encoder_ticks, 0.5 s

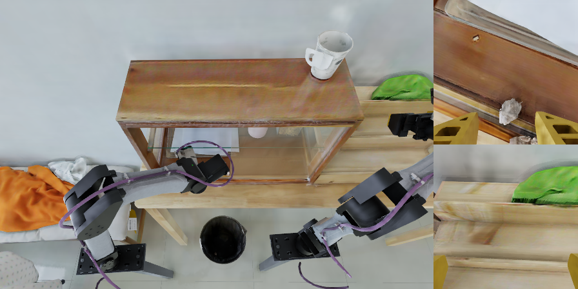R joints -64 91 95 -60 -49 -49, 271 -585 309, 84 0 -54, 0 -100 1, 93. L joints -60 107 68 -42 -34 -78, 257 43 59, 55 16 -82, 33 -94 4, 41. Camera -107 -43 889, 49 -1 -87, -6 -100 -3
1318,3079,3125,1367,1494,1495,93,1360,3265,2825,1567,1659,1166,41

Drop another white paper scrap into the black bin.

1318,3079,3125,1367,1494,1495,93,1362,3270,2828,1576,1660,1164,42
